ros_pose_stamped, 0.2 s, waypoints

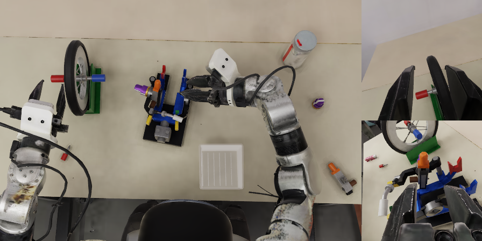R 343 4 141, 15 89 -43, 88 -32 -34, 28. L 302 256 233, 98 -4 -21, -10 -96 -26, 30. Camera 72 8 938, 25 1 -97, 5 -100 0
right_pose: {position: {x: 0.3430, y: 0.0042, z: 0.1411}, orientation: {x: -0.740, y: -0.410, z: -0.333, w: 0.416}}
right_gripper: {position: 0.0284}
left_pose: {position: {x: 0.3020, y: 0.2564, z: 0.2331}, orientation: {x: -0.768, y: 0.122, z: -0.625, w: 0.071}}
left_gripper: {position: 0.0299}

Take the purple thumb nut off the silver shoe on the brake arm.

right_pose: {position: {x: 0.3530, y: 0.0428, z: 0.1428}, orientation: {x: -0.740, y: -0.416, z: -0.331, w: 0.412}}
right_gripper: {position: 0.0283}
left_pose: {position: {x: 0.3068, y: 0.2458, z: 0.2338}, orientation: {x: -0.702, y: 0.226, z: -0.661, w: 0.141}}
left_gripper: {position: 0.0298}
